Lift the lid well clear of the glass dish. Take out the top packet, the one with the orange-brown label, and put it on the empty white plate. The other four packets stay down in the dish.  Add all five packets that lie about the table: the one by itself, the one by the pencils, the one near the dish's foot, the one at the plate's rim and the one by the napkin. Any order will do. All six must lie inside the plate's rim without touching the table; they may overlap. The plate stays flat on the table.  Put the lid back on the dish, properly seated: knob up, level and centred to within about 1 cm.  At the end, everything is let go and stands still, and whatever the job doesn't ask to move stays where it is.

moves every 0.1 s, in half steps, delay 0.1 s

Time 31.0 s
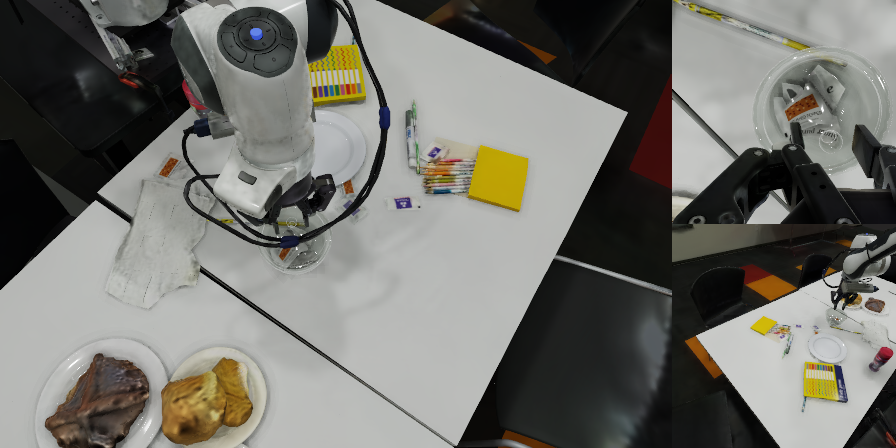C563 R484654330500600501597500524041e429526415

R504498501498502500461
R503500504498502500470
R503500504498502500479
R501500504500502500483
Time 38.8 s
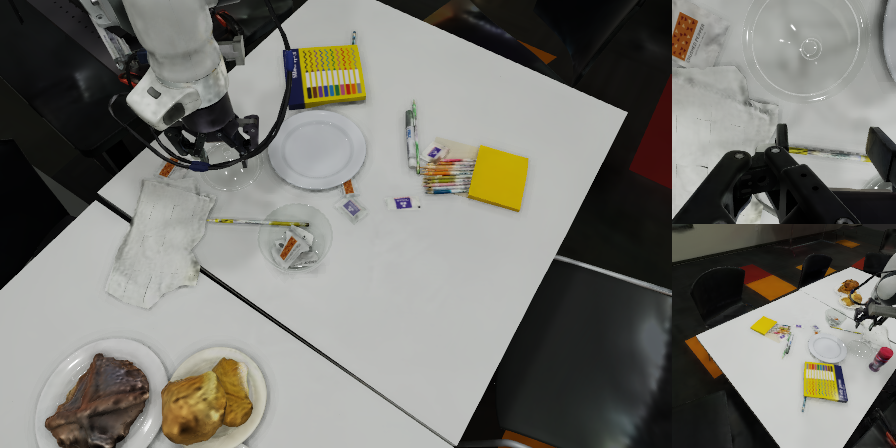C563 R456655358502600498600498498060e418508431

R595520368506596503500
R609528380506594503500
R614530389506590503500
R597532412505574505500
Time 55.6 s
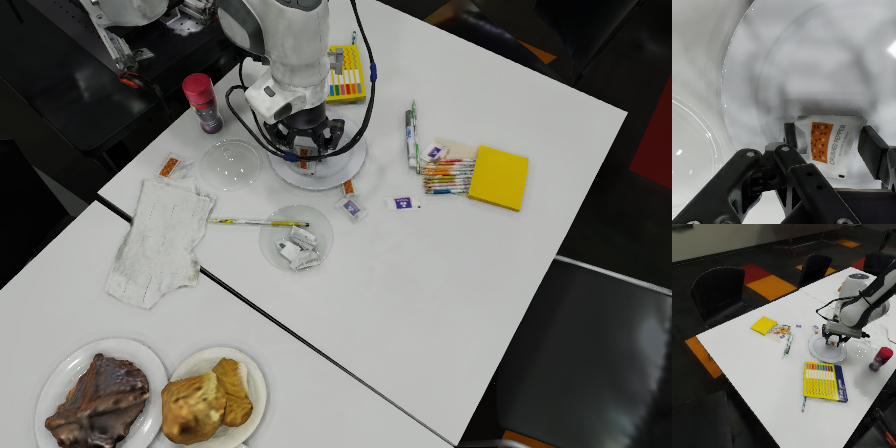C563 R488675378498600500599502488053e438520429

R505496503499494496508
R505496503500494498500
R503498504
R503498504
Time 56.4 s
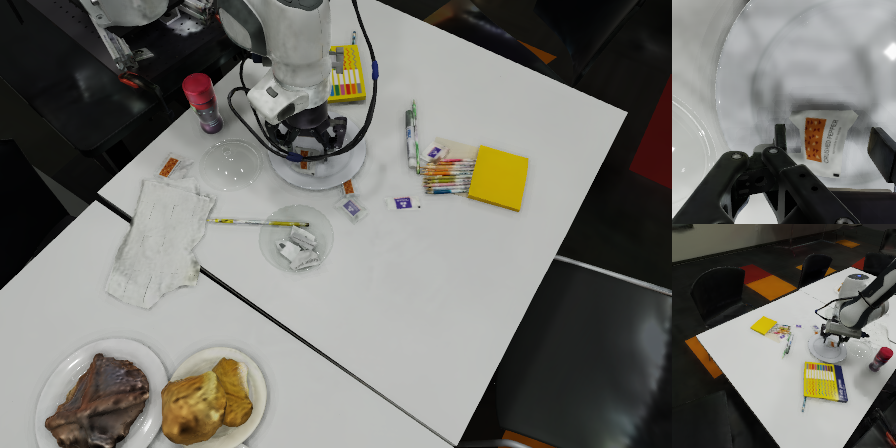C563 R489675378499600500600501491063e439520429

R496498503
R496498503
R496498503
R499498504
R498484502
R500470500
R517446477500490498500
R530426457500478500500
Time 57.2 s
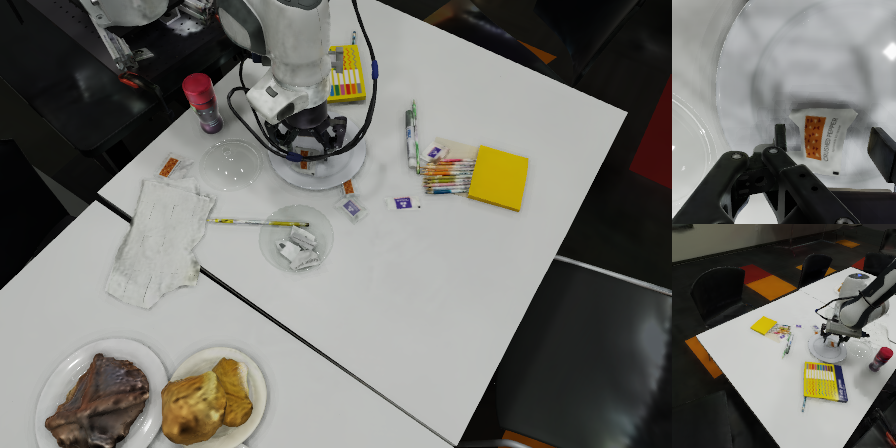C563 R489674378500600500600500491063e438520429

R551430428502450502487
R565444404503426504487
R575470389503410504490
R582494380501402506500
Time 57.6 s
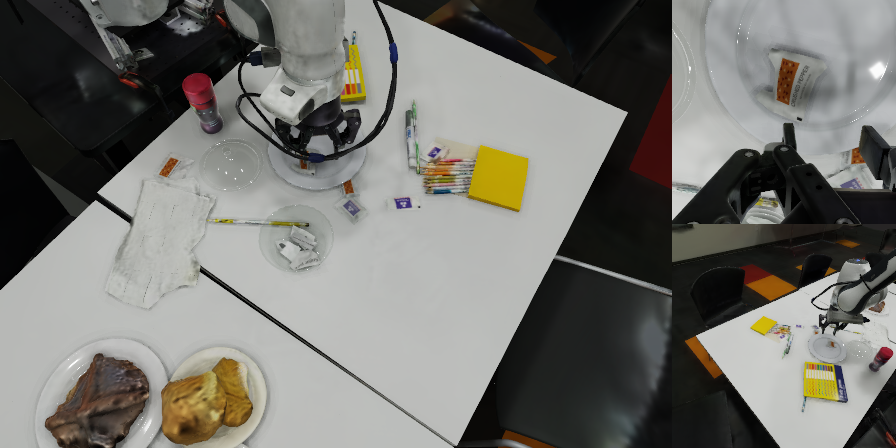C563 R496664369502600499599498517051e435519428

R578518390503410506500
R573532401503420506500
R555542430503448506500
R540544450503470506500
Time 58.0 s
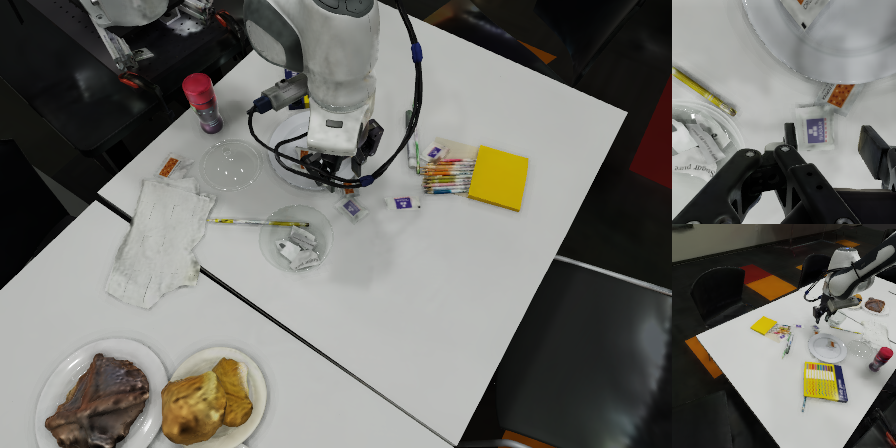C563 R506662354502600499582499558050e436525421

R524536472503486506500
R516524486503494506500
R511514490503496506500
R505508493503498506500
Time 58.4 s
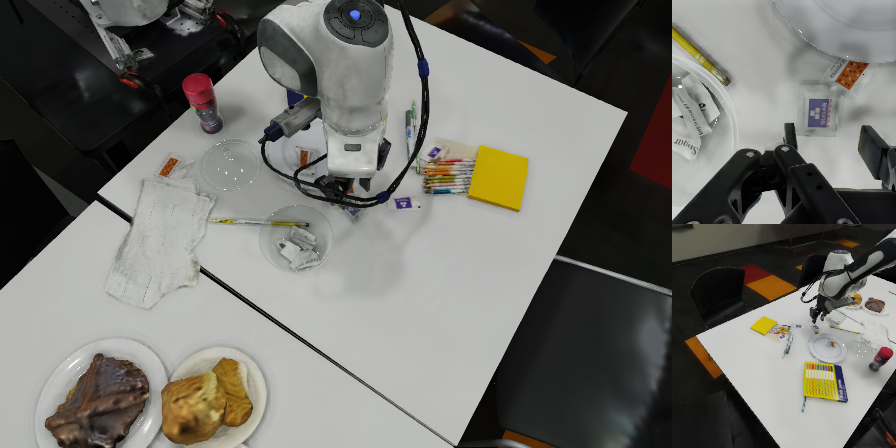C563 R509666350502600499577499564050e438531417

R503506494503498506500
R501508496
R503508495
R503508495
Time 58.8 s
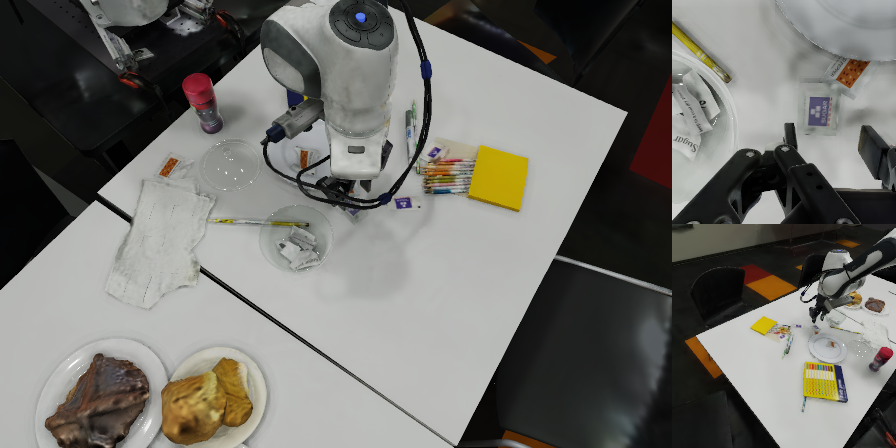C563 R509666350501600500576499565050e439532416

R504506497
R502504500
hold
hold
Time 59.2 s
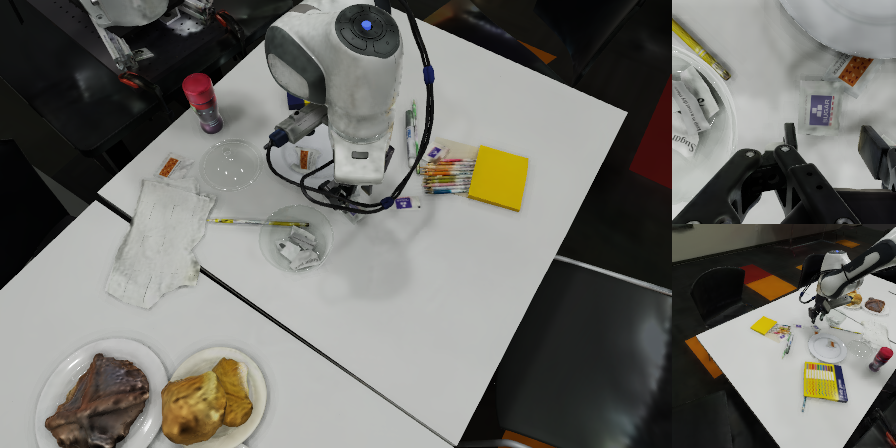C563 R510667349500600500576500565050e439534416

hold
R498496502
R498496502
R498496502
R498496502
R498496502
R498496502
R500508500
R500518500
R502538500
R502556498
R504560497
R507554493
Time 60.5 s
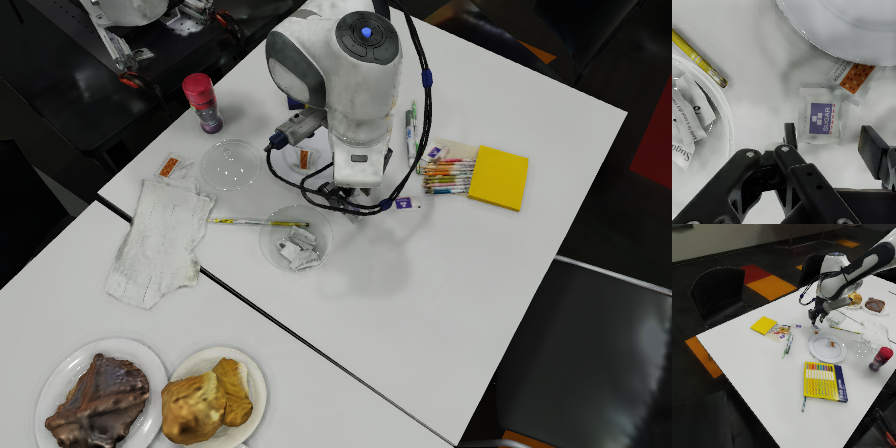C563 R509670350499600502576500565050e440535415

R511542488
R510532486494502497500
R510526486494502497500
R508524487494502497500
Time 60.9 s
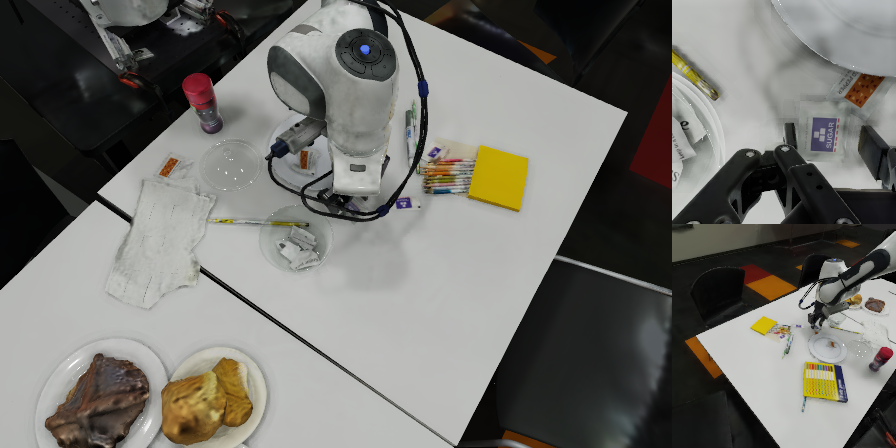C563 R509675351499600502576499565050e441538414

R508522487494500497500
R506522487
R506520487
R506518487
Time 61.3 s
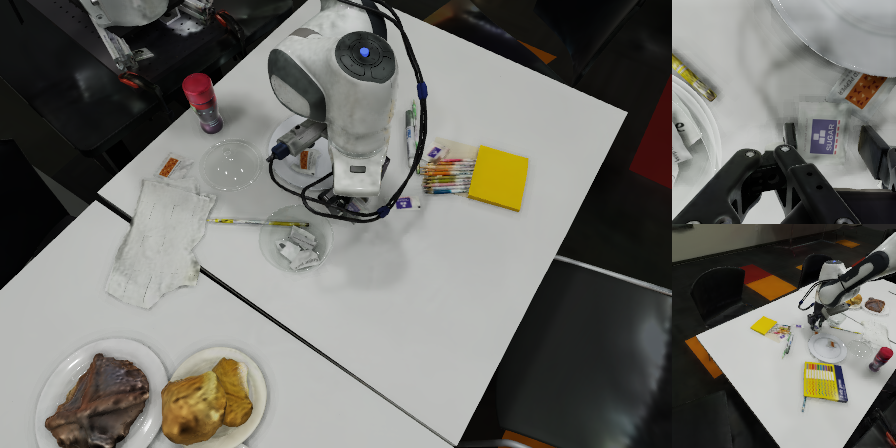C563 R509676351499600502576499566050e441539413

R506514487
R506514487
R506514487
R505512489
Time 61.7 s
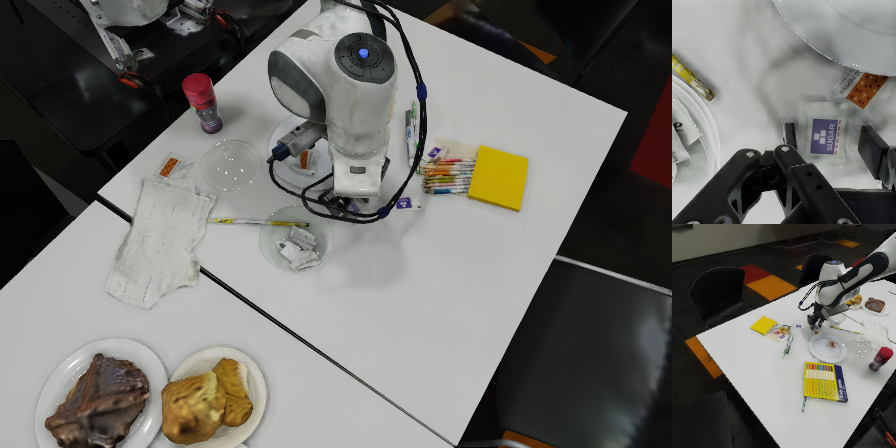C563 R509677351500600501575500566050e441539413

R503510492
R501506496
R500506498
R500506498
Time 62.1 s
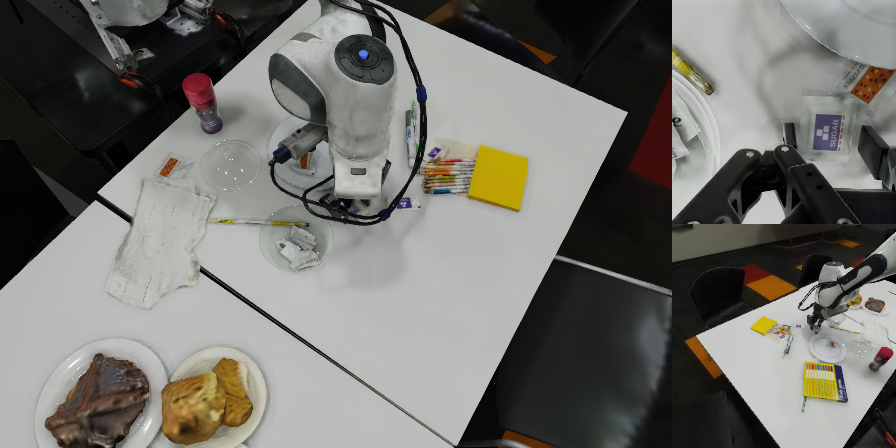C563 R510678350500600499576500566050e442540413

R500506500
R498506500
R498506500
R498506500
R498506500
R498506500
R498506500
R498506500
R498506500502502502471
R498506500502502502471
R498506500502500502473
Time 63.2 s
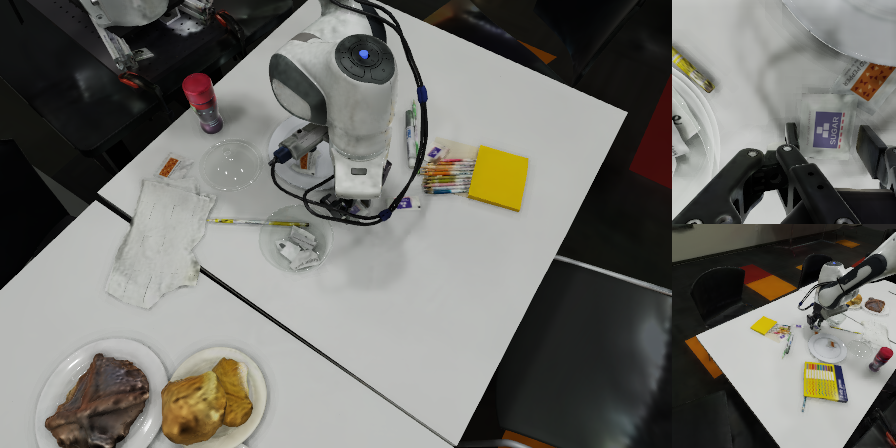C563 R511677349501600499576500565043e442540413

R492510503502500502483
R490510503502500502485
R490510503502500502485
R490496503502500502485
R490482503
R490456503
R490432503
R492422503
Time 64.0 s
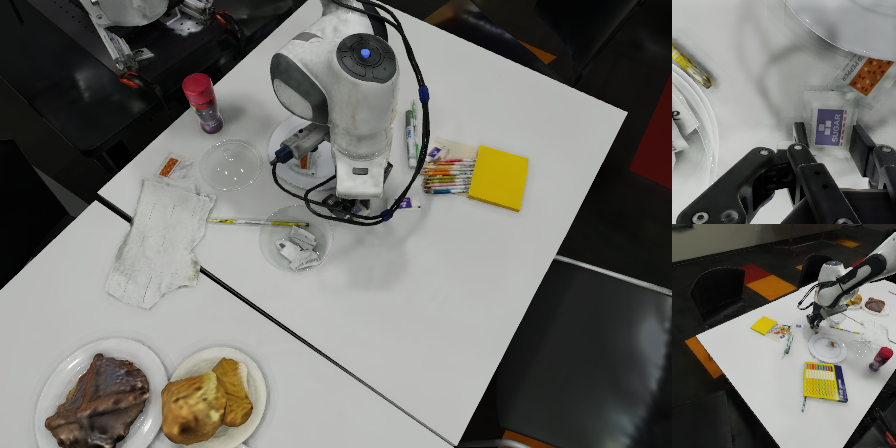C563 R511677349501600499576500565036e442540414

R491418507
R489430512
R486444516505500503490
R485456520506500503490
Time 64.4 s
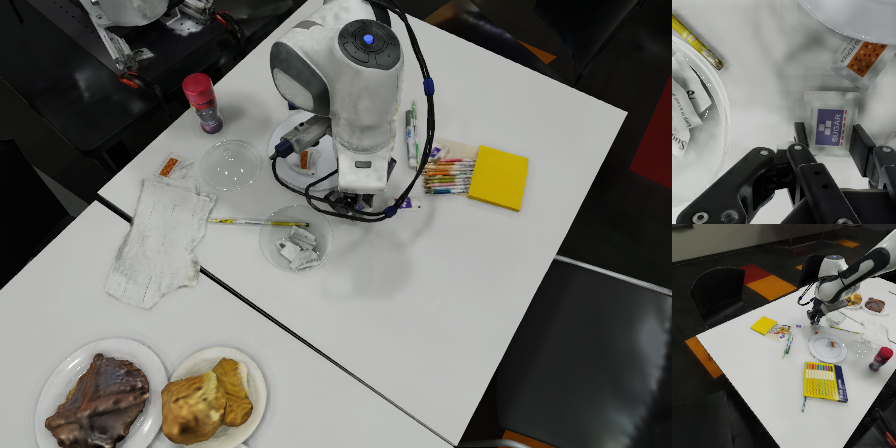C563 R512671347501600497576501565036e441537415

R485464520506500503490
R485464520506500503490
R487464520506500503490
R488466518
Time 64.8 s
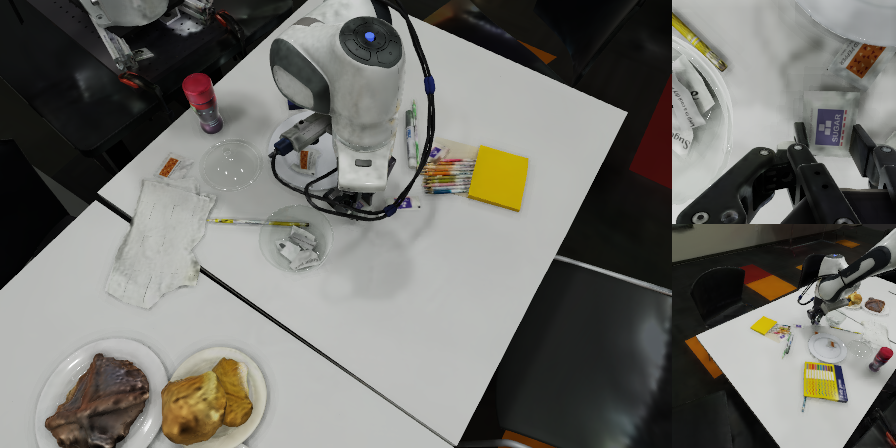C563 R511670347500600498576501565036e441536415

R492472515
R496482515
R500494512
R501502506
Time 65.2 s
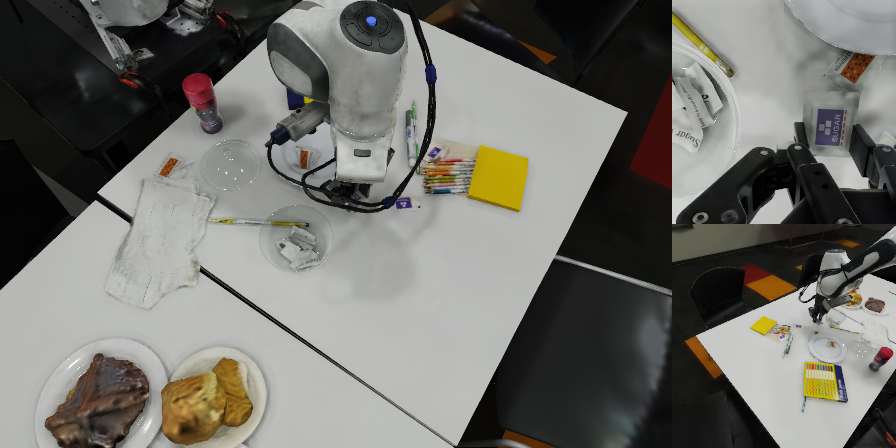C563 R510666349499600499576501565036e440533416

R502506502
R504506497
R503504495
R505504495
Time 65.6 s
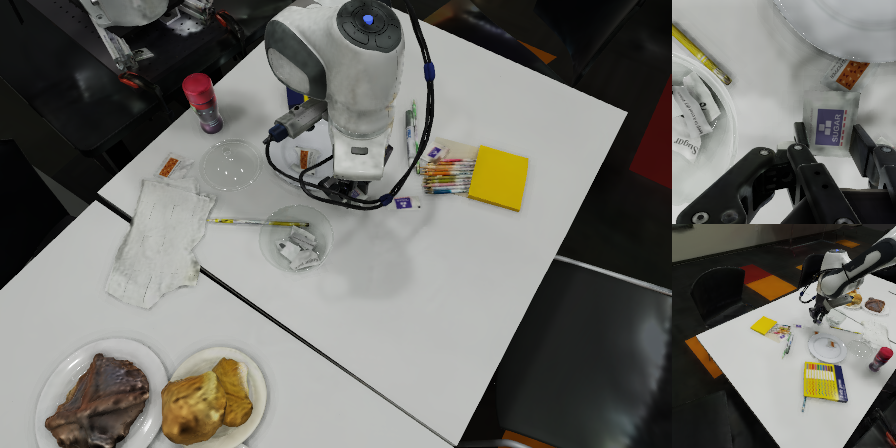C563 R509666350499600501577501564036e439533416

R505504495
R505504495
R505504495
R505504495
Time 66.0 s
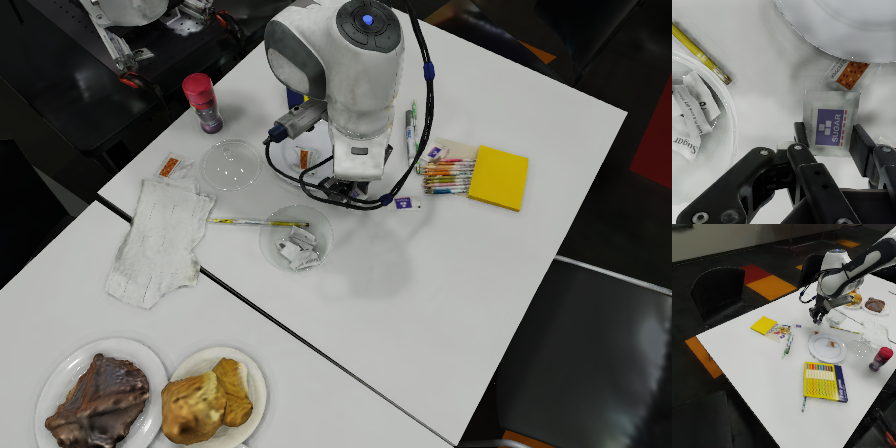C563 R509666350499600501576500565036e439533417

R505504495
R503504508498502498490
R499504520498504498490
R490504560498512498490
R479502598498518500490
R466498636498526500490
R458490661498530502490
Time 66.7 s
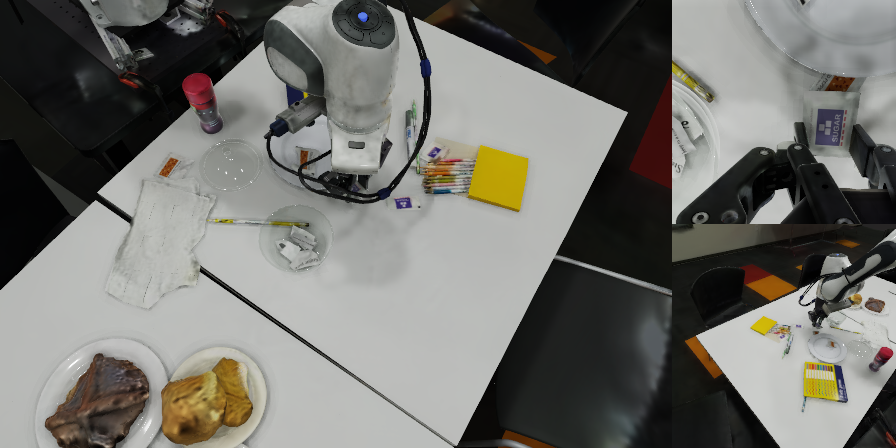C563 R510669357501600501579499562036e439531418

R454496646498526502490
R454504617496520503490
R457510571496514503490
R464514533494510503490
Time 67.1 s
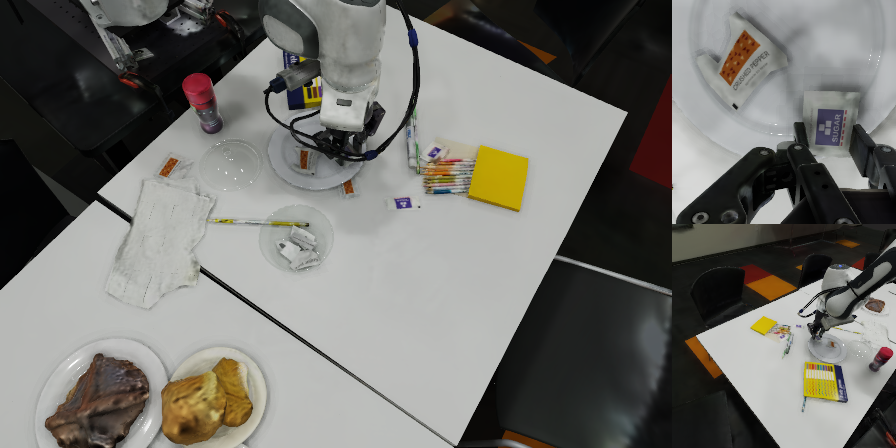C563 R507671377501600502584498554036e440525425

R473506510494508501515
R482498499494506501515
R488494498496506501515
R490492499496504503508
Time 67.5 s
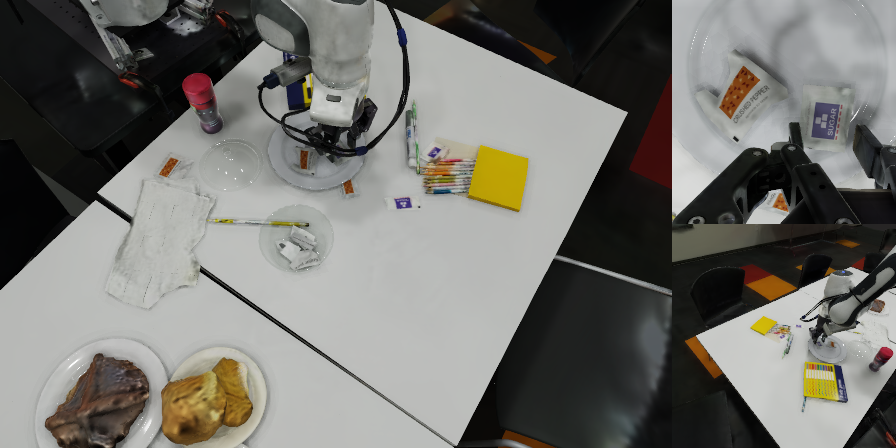C563 R504674380501600501585499553047e440524426

R492492499496504503500
R492492499496504503500
R492492501
R494490503
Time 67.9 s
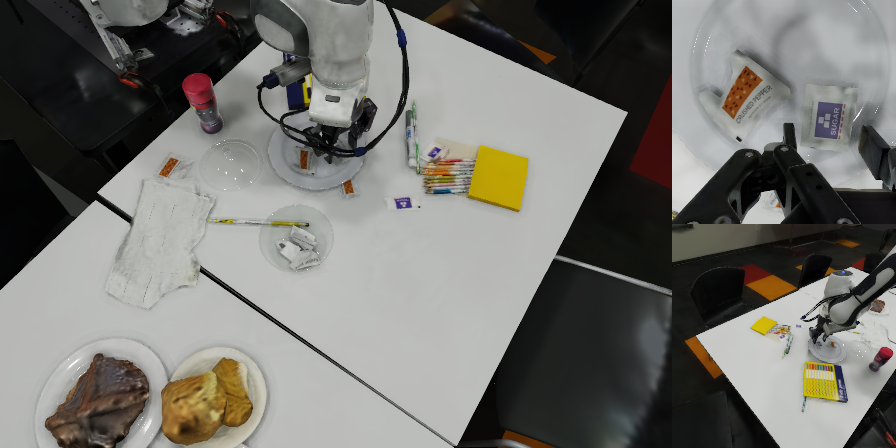C563 R504674379501600501586499552051e440524426

R494492503
R496494501
R496498499
hold
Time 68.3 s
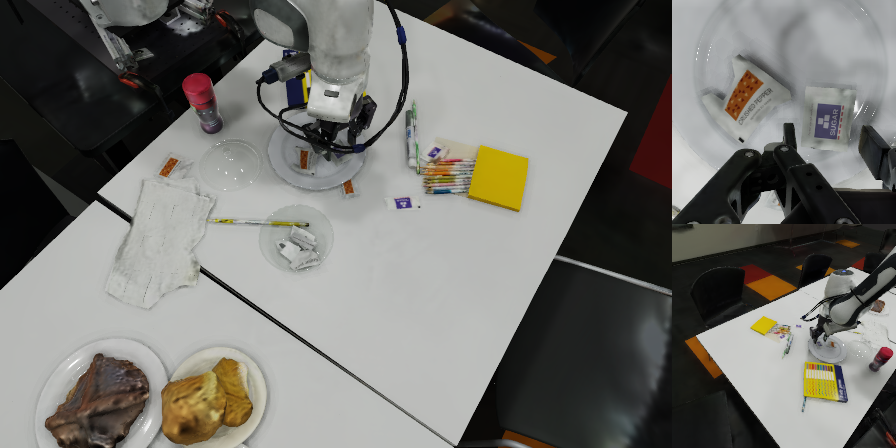C563 R504673380500600500586500551051e440523427

hold
hold
hold
hold
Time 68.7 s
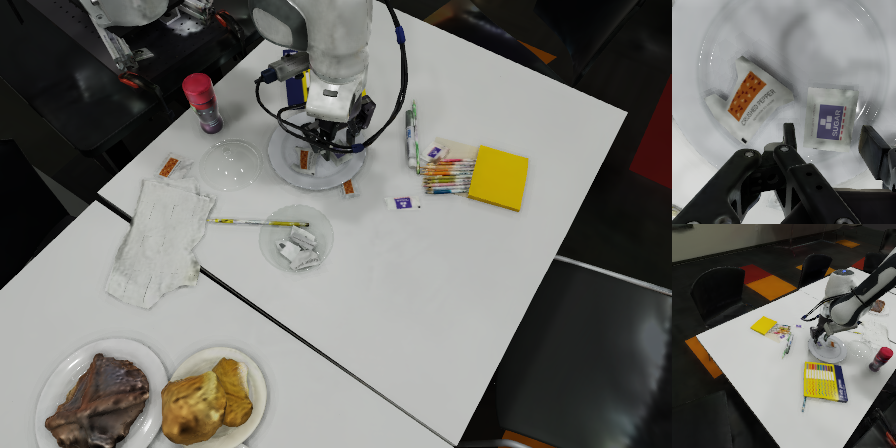C563 R503672380500600500586500551051e440523428

R502490498
R503480495
R509460475500504500500
R512444452500508500500
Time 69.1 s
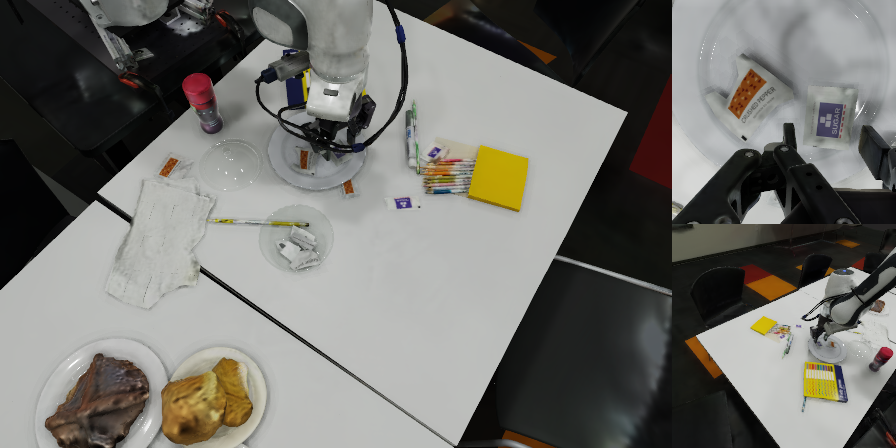C563 R503672379500600499586500551051e440522428

R517448419502518502500
R523460392504528501500
R526482395506528501500
R528506411506526501500
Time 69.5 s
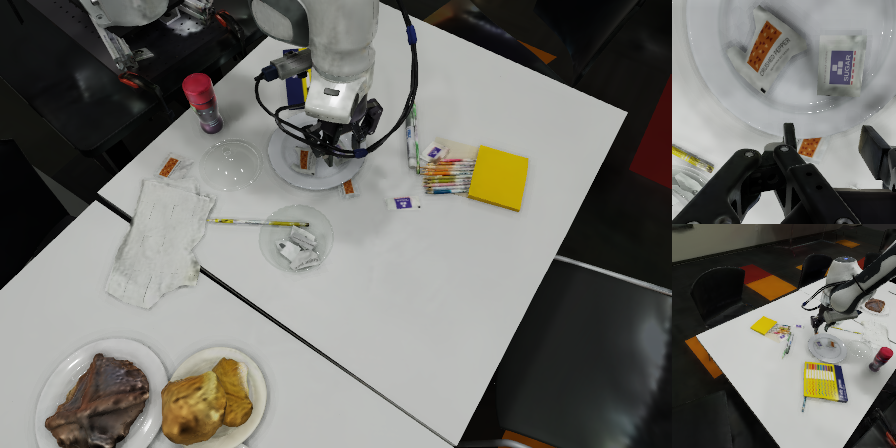C563 R505663368501600497590501544051e438521427

R527528444508516501500
R526542468508510501500
R522540487508506501500
R517530494508504501500
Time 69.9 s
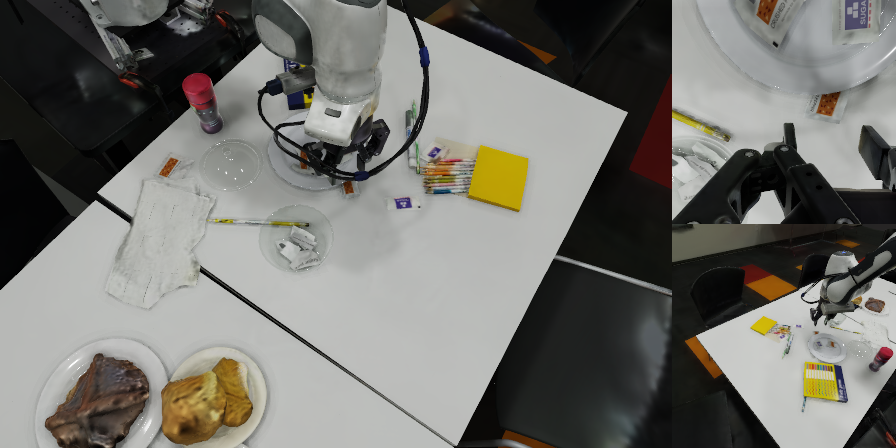C563 R506664359500600496593501538051e439525424

R516520496508504501500
R514512498508504501500
R512510498508504501500
R512510500508504501500
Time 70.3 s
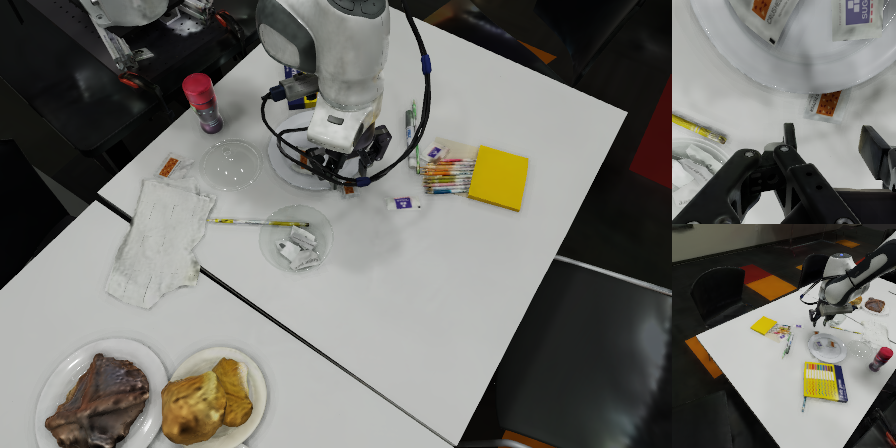C563 R507665359500600497593501537051e440527423

R510510501506502499500
R508510501
R506508501
R505504503
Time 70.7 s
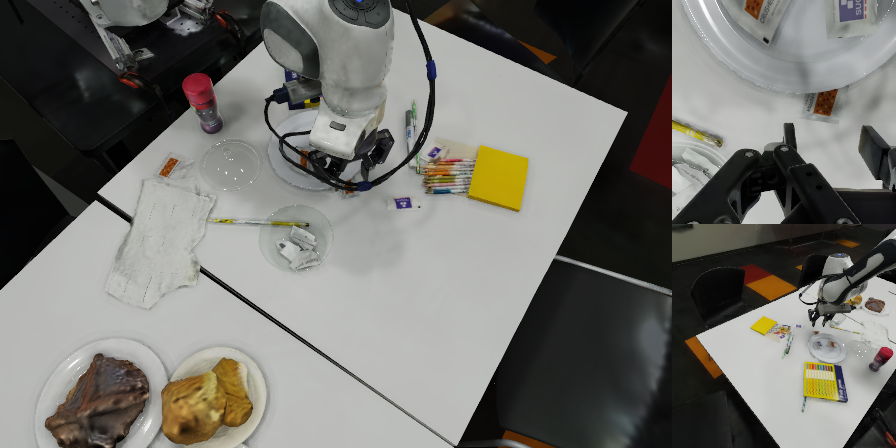C563 R508667358500600499594500534051e441528422

hold
R500496502
R498496502
R496496501
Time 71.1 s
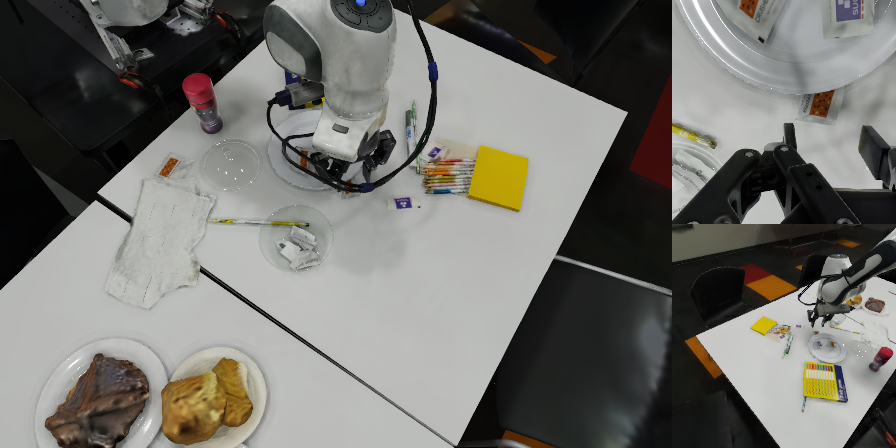C563 R509667358500600500593500536051e441529422

R496496501
R496496501
R496496501
R496496503
R498496502
R498496502
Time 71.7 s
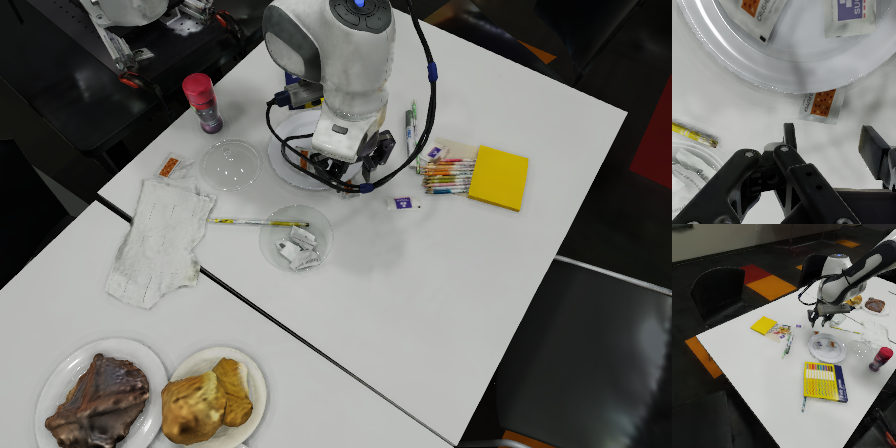C563 R509667358500600500593500536051e441529421

R498496502
R498506502
R498518502
R498536502
R498554502
R500558500
R504556497
R507546493
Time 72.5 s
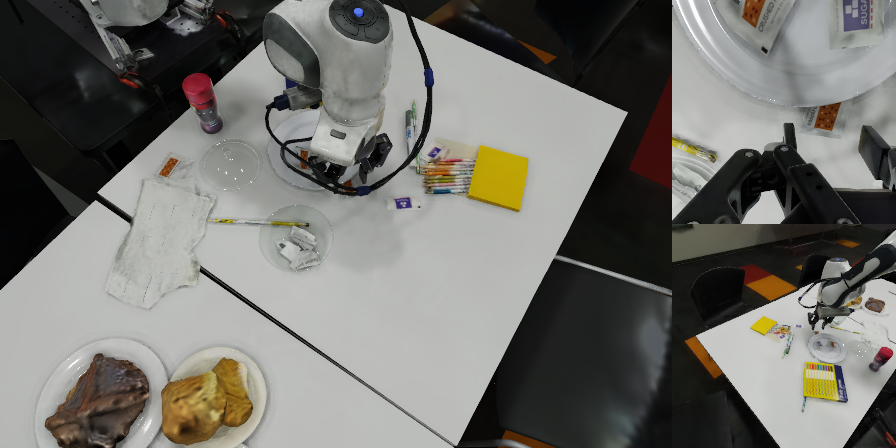C563 R507671360499600501593500536051e442530421

R511536488
R511530488
R512526486
R512526486
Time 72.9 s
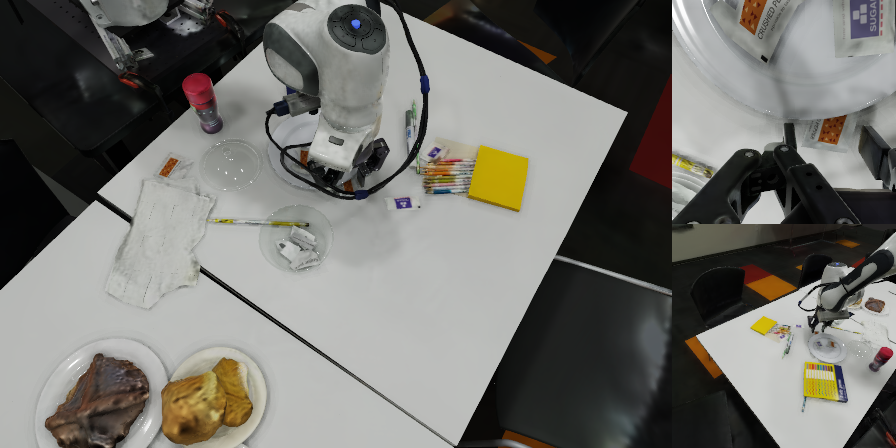C563 R507675361499600502593500536051e442532420

R510526486
R512524486
R512522486
R512518486
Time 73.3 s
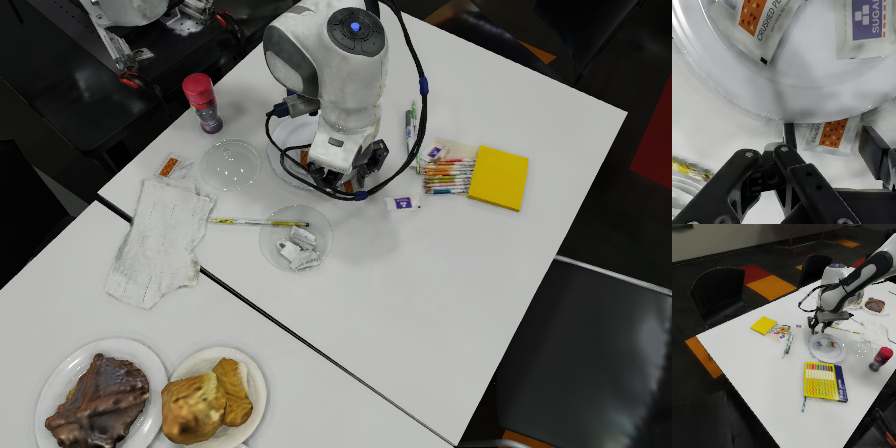C563 R507676361499600502593500536051e443533420

R512518486
R512518486
R510516486
R507514491
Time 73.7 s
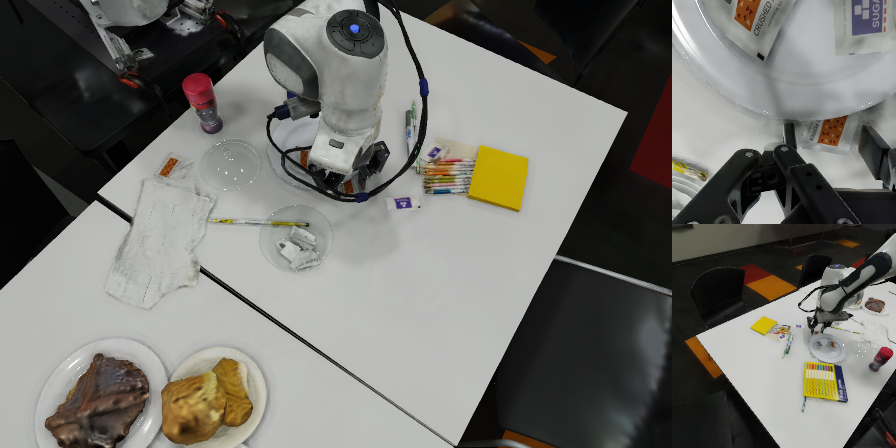C563 R508677360500600501593500536051e443534419

R503508494
R499504496
R498504498
R496504499
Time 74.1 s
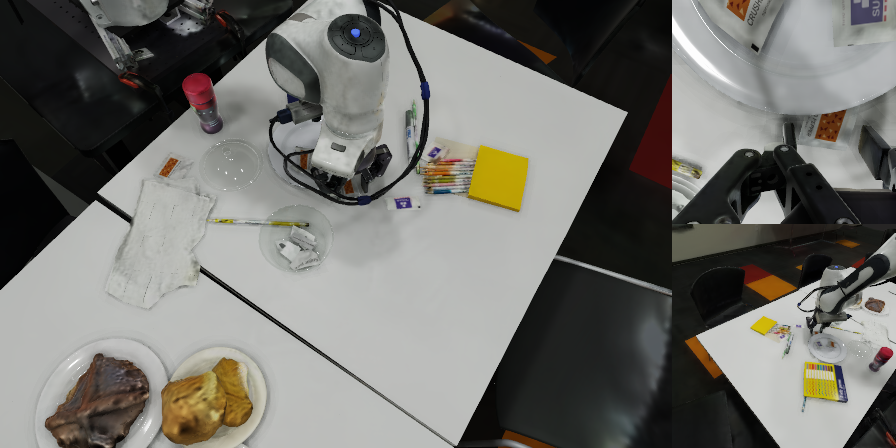C563 R509678359501600500593499536051e444535419

R496504499
R496504499
R496504499
R496504499
R496504499
R496504499
R496504499
R496504499500500502469
